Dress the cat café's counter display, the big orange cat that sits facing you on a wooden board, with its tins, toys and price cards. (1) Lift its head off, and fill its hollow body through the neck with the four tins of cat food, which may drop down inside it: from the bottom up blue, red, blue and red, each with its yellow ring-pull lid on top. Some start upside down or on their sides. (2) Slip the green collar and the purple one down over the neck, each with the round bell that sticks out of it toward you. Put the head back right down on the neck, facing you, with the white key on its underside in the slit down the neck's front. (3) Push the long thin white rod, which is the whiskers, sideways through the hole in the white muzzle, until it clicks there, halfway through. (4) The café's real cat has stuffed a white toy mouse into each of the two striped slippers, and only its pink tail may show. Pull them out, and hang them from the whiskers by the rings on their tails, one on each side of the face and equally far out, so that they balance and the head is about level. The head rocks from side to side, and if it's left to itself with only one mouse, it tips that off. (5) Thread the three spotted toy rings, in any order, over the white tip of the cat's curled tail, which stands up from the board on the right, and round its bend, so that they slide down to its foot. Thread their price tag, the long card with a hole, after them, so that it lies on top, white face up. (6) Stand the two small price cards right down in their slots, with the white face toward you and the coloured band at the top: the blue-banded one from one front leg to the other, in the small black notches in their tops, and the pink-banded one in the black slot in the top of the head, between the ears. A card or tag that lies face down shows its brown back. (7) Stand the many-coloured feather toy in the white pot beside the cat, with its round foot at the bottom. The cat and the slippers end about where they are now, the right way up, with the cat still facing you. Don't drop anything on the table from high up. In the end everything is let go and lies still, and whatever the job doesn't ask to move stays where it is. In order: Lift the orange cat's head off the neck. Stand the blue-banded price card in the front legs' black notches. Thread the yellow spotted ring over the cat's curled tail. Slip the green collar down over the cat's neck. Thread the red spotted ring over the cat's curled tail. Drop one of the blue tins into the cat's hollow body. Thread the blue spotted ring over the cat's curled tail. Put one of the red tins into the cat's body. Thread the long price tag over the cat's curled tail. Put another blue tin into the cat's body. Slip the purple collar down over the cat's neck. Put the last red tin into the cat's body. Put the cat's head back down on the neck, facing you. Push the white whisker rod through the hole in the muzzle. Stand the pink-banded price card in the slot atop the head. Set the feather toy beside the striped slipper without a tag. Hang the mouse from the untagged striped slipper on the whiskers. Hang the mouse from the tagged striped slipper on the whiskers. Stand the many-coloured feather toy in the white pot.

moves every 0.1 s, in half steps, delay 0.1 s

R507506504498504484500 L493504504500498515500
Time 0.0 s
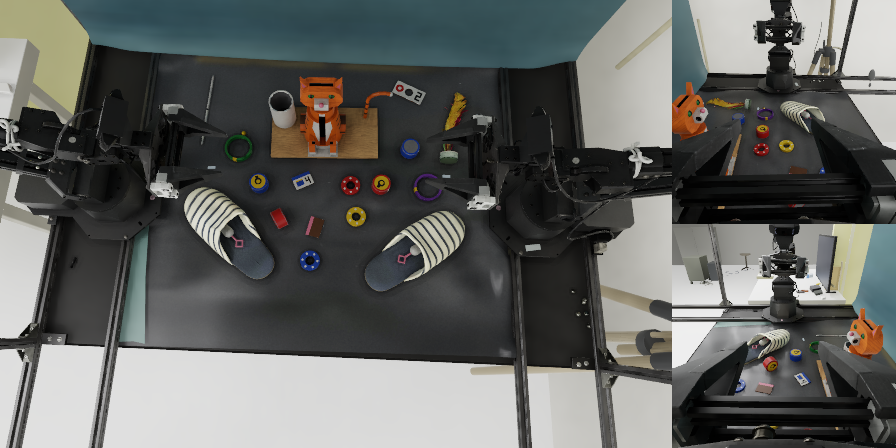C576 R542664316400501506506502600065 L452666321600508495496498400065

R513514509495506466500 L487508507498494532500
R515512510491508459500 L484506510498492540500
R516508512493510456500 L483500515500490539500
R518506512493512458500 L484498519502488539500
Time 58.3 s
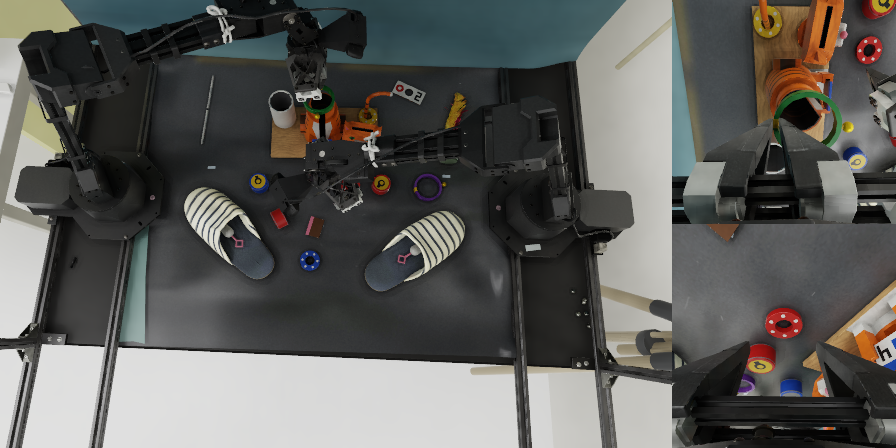C576 R507719327523596513456498590062 L493693370522598497498498400004

L510484499502502493496
L508484498
L506484498
L504486499
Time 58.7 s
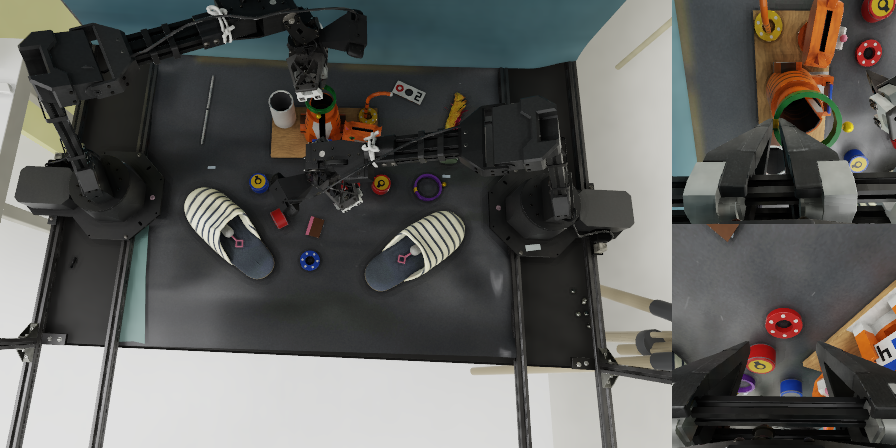C576 R507719327523596513456498590062 L494692371523597498498498400004

L504488499
L502492499
L502496499
L503498497
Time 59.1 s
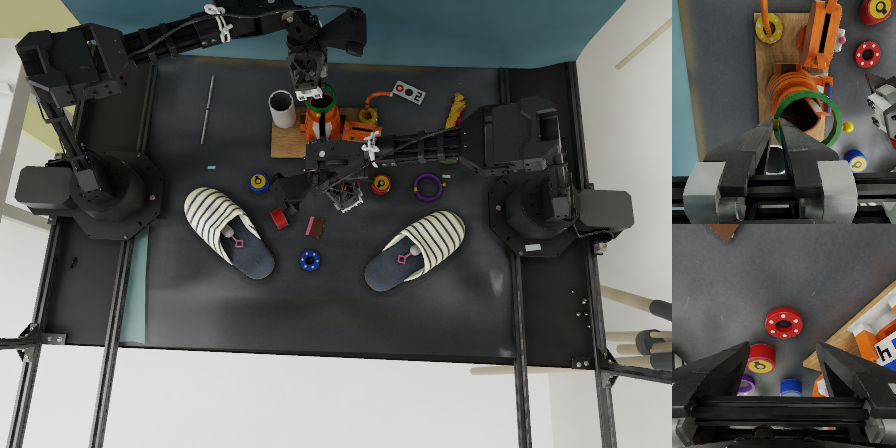C576 R507719327523596513456498590062 L494691371524597498498499400004

L502500499
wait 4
R507518504 L498514501503492503496
R517534508 L498526501503488503496
R519540509 L496534501505486505496
R518532512 L494534500503490505496
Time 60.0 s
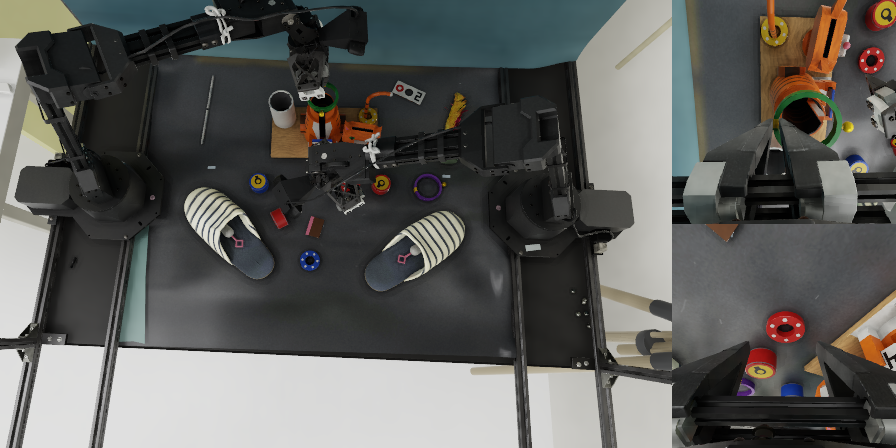C576 R508723327523596513455499589062 L495692371525597502503501400004

R513528511 L494526500502494506496
R509526510 L494520500500498506496
R510524508 L493520498
R508522506 L493520498
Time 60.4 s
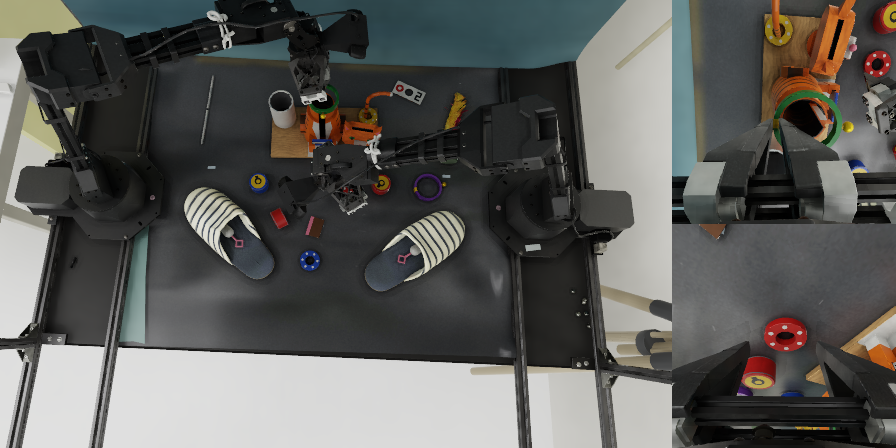C576 R510727328523597513455498589062 L495693371524597503505502400004

R508522508 L494520500
R508522508 L494516500
R510522508 L495514497
R508516506 L498510499
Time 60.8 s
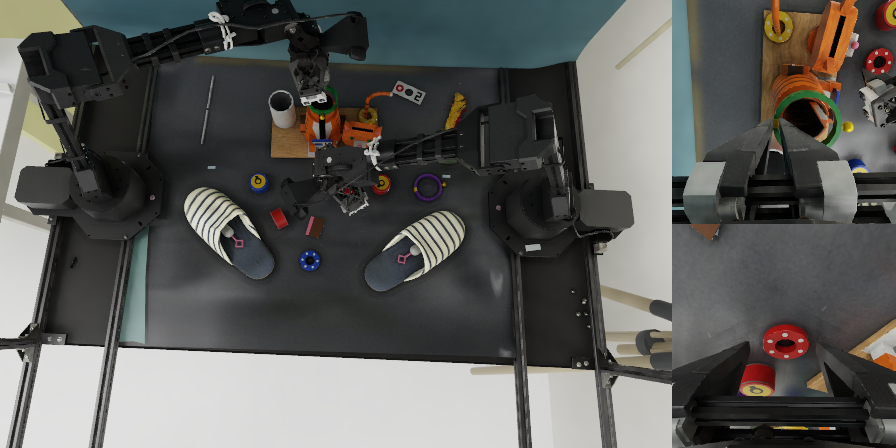C576 R510730329522597513455498589062 L494695371523597503505502400004

R508512506 L498504501
R505508505
R505506505
R505504505
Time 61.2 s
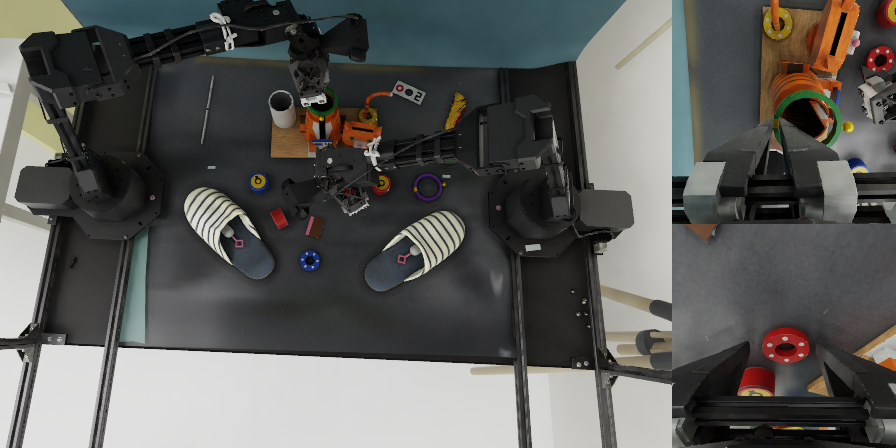C576 R511731329523596513455499589062 L494696371522597503505502400004

R505504505
R503504505
R501504504
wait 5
L500504500
L502508499
L502512499
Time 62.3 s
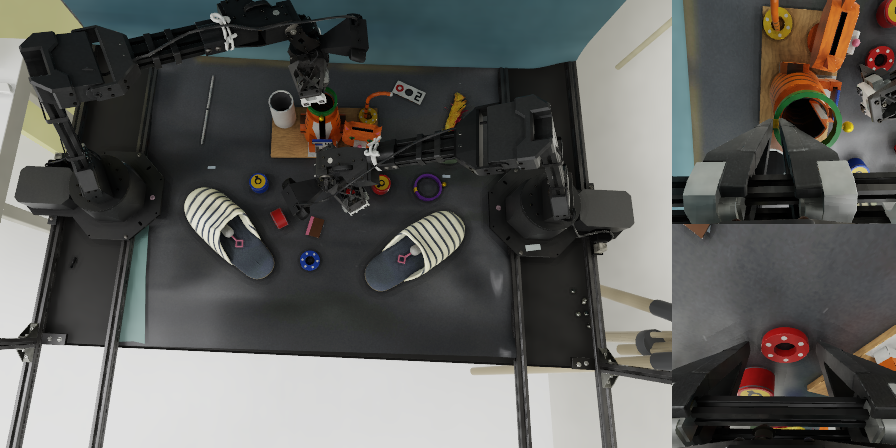C576 R511731329523596513455498589062 L494696371522598503505502400004

L500514500
L500510500
L500504500
hold
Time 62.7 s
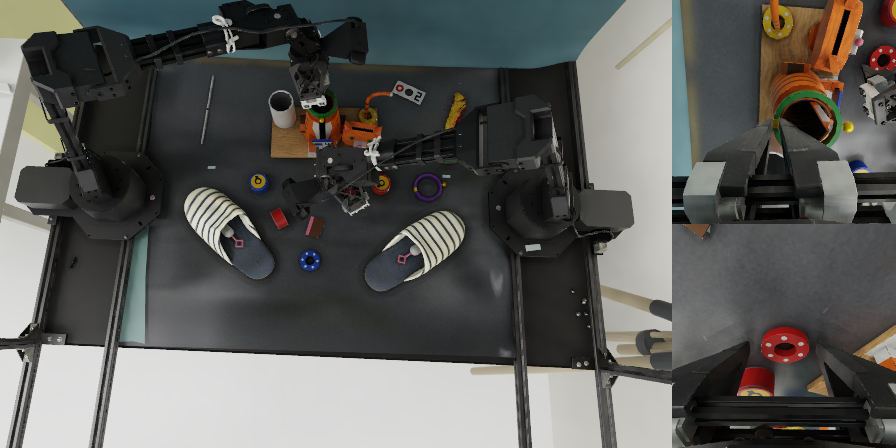C576 R511731329523596513455498589062 L494698371522598503505502400004

R502502501
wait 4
R502502501500500500469 L500500500500500500516
R502502501500500500469 L500500500499500498516
R500502500500500500481 L499500498499500498512
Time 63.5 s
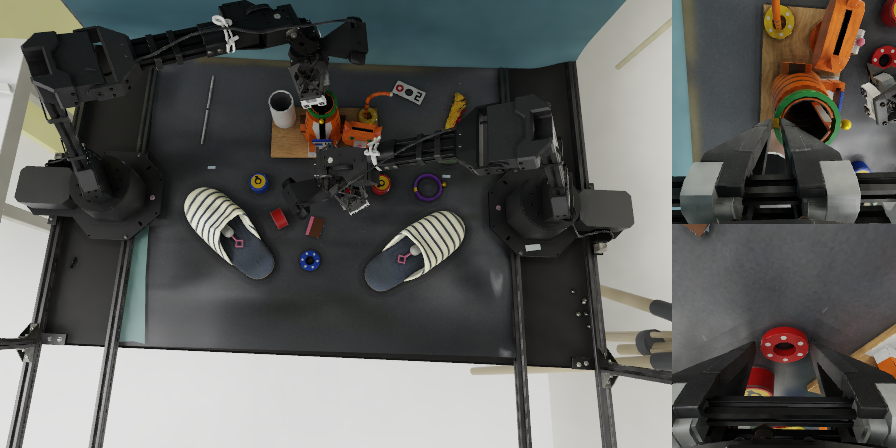C576 R511731329523596513455498589043 L494698373522597504506503400017

R500502500500500500489 L501500489
R500502500500500500489 L501500487
R500502500500500500489 L501502487
L501500489
R501472487498500509490 L497464482
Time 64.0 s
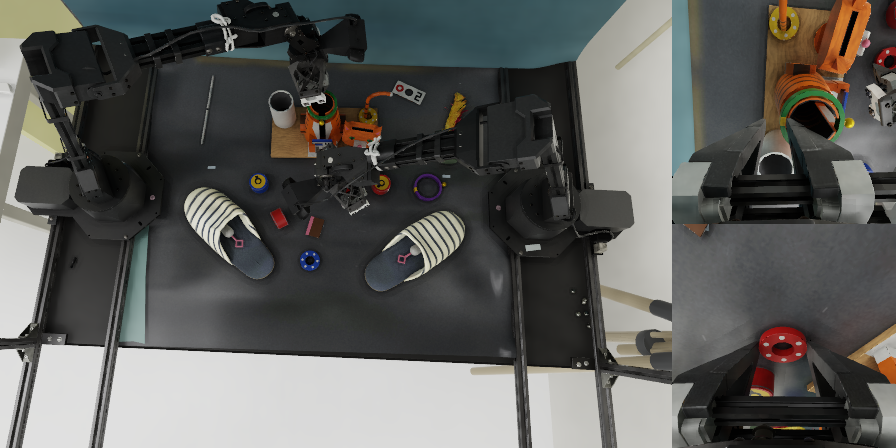C576 R511731329523596513455498589043 L494698373523597504506503400018

R502442477496502518490 L494430477499500498500
R504430476495504526490 L475438461500498500500
R505432480494506533490 L462458452501496502500
R509442485492508533490 L446488444500494506500
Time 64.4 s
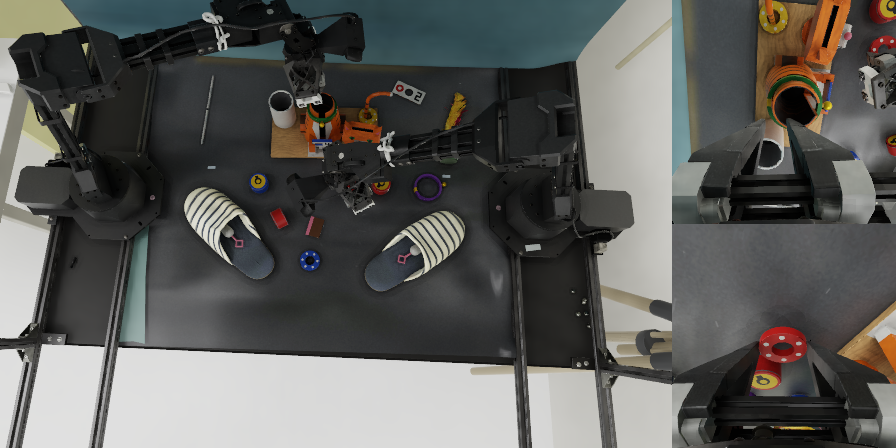C576 R514723327511599510459495591043 L489692365519598502508501400019

R505458488494504524490 L458496459500496506500
R512462497494504522490 L458506459499496504516
R520464499494506524490 L451514457498496507516
R526460504493506529490 L445518448498494509509
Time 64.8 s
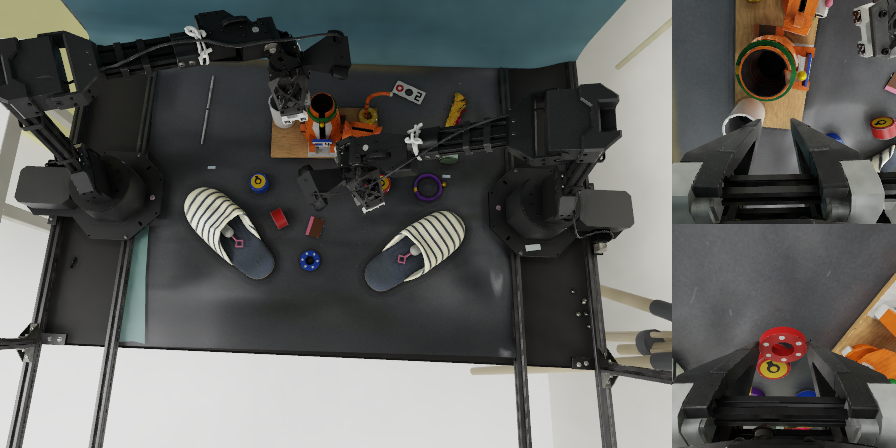C576 R517719327498600506464493593043 L480695357514599501511500401034

R515468502495504522490 L466508464
R517474508495504522490 L466514464499498504517
R522474511494504524490 L456520460500496506517
R527470516493504529490 L447526450498494509510
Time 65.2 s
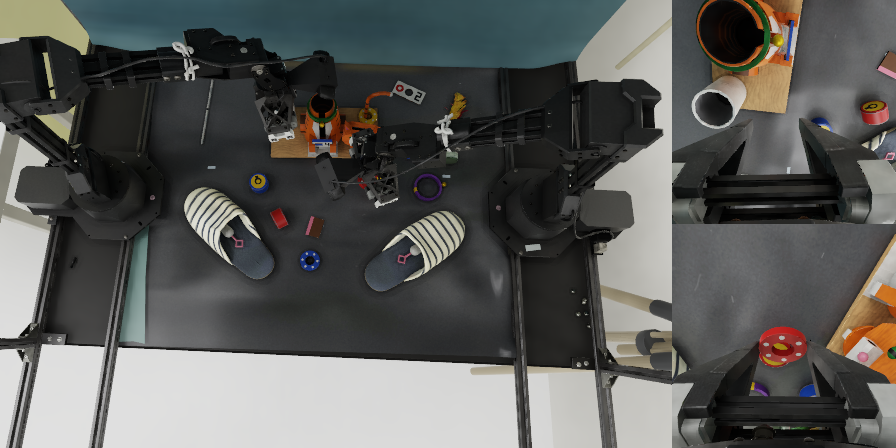C576 R521716328488599504467492594043 L474698351510599500513499401050

R517478510495502520490 L466516464500498506500
R516480512495504522490 L466516464499496504511
R521480515495504526490 L456524460500494506511
R525474524494506531490 L449530449498494509506
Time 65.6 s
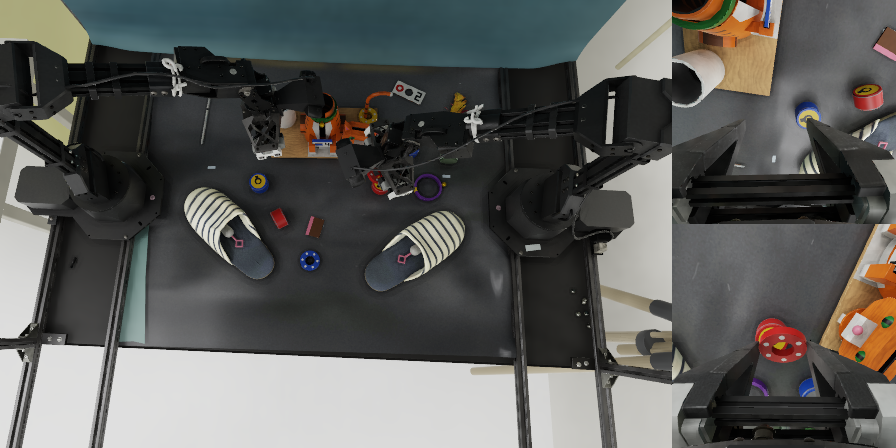C576 R527713332473596501471491595043 L466703342505600499517498401062

R526476528492508531490 L451538447498496509500
R526478528492508531490 L451542449498496509500
R524480529492508531490 L454546452498494509500
R528480536491510536490 L470550466498496507500
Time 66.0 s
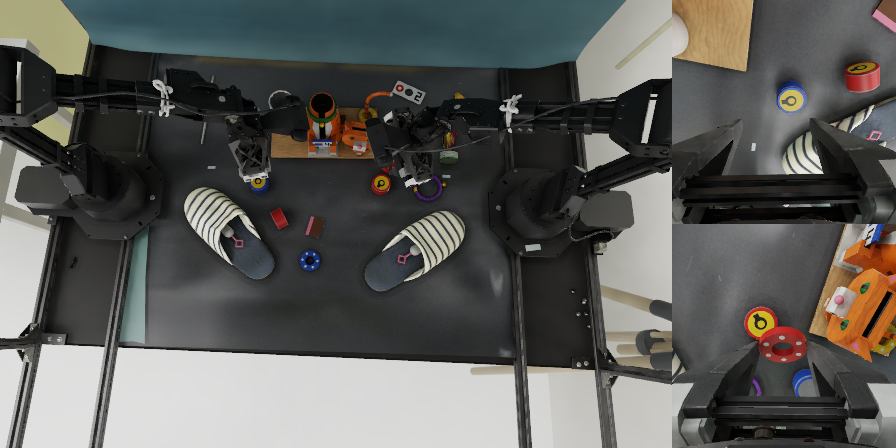C576 R533710338456590498475490596043 L458710333500600498520498402062

R533480545489514538490 L487552481
R535480553487516543490 L495538495
R533480555485516543490 L496522499
R529482556485518543490 L498510501
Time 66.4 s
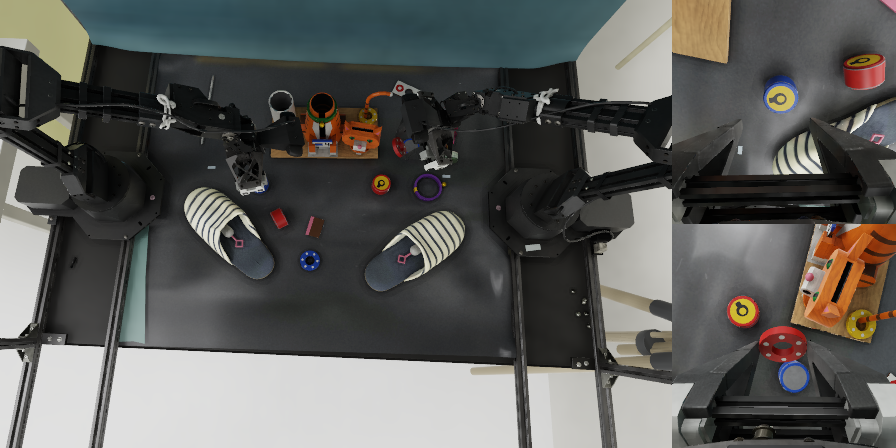C576 R540708346438578497482490598043 L458715332500600497520497402062

R528484557483516544490 L498508501
R522484558483516546490 L496508501
R521486563483514544490 L498506501
R515488564483514544490 L498504501
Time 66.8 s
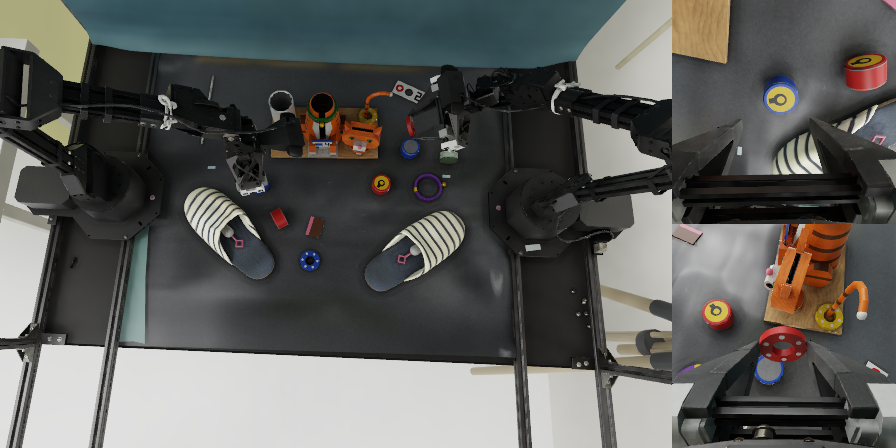C576 R545706357420559498492493599043 L457716332499600497520498402062

R509490564485512543490
R501492541487508530490
R494492539491506527490
R490492540493506529490
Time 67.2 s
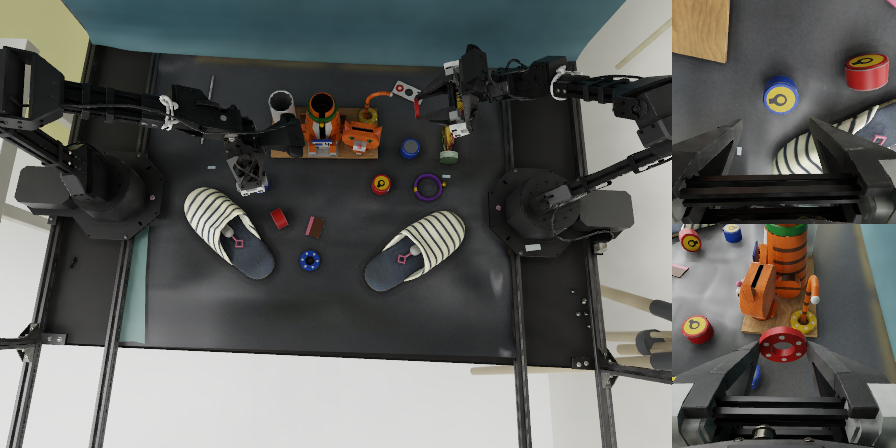C576 R547707365410543499498500600043 L457716332499600497520498402062

R493492543493506529490
R493490537495506522490
R485492523499502513490
R478494512500500506490
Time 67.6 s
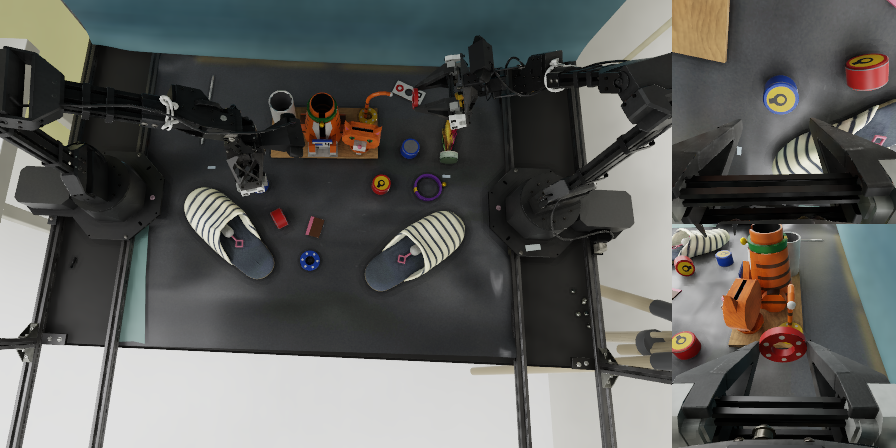C576 R547707371405532501502503600043 L457716332499600497520498402062

R475494507
R471496501
R473498499
R471498501
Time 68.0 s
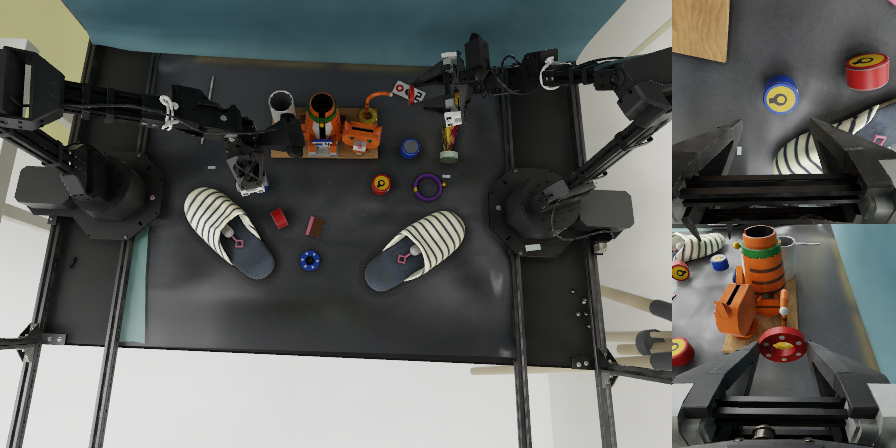C576 R544707372405532501503503600043 L457716332499600497520498402062

R475496500
R482496501
R487496499
R490496501
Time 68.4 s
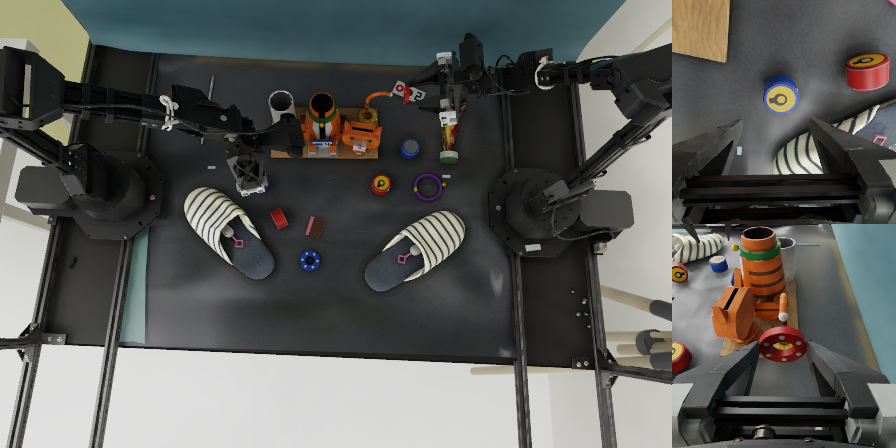C576 R542707372405532501503503600043 L457716332499600497520498402062

R489496499
R489496499
R491494498
R495496497
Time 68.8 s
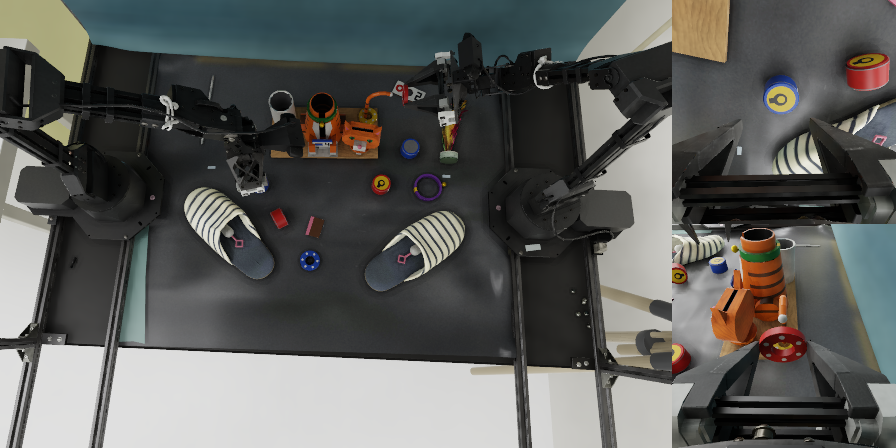C576 R542707372405531501502503600043 L457716332499600497520498402062

R498496499
hold
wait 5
R484500500
R469500502
